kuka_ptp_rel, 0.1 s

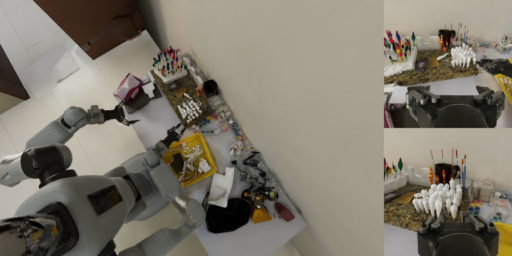R joints -17 82 -80 91 67 14 75, 487 141 97, 91 25 -34, 27 -96 0, 29. L joints 129 -72 -73 -136 -29 30 30, 304 332 195, 80 -23 -56, -26 -97 2, 102. Camera 409 -52 1141, 10 14 -99, 83 -56 0

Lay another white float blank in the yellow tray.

R: PTP_REL {A1 0.01, A2 -0.04, A3 0.06, A4 0.10, A5 -0.02, A6 -0.04, A7 -0.01}
R: GRIP(29.9)
